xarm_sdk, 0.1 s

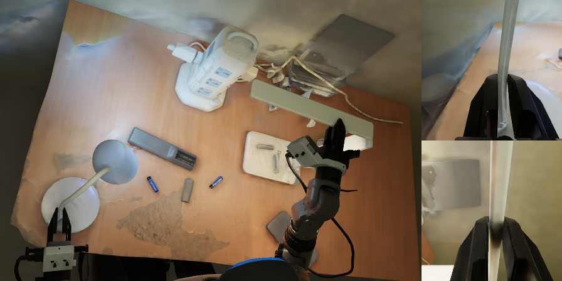R 322 -303 321, 93 -37 0, 1 1 100, 10. L 187 226 88, 99 -3 -12, -3 -100 -5, 9. Camera 156 211 867, 21 -38 -90, -8 -93 37
right.set_servo_cartesian([321.9, -302.8, 321.1, 90.1, 0.7, 68.0])
right.set_gripper_position(104)
left.set_servo_cartesian([186.7, 226.1, 88.2, -156.4, -82.4, -25.3])
left.set_gripper_position(93)

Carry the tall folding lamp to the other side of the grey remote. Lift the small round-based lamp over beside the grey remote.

right.set_servo_cartesian([321.9, -302.6, 329.0, 89.6, 0.7, 68.0])
right.set_gripper_position(0)
left.set_servo_cartesian([187.9, 226.1, 96.3, -155.3, -82.8, -26.4])
left.set_gripper_position(0)
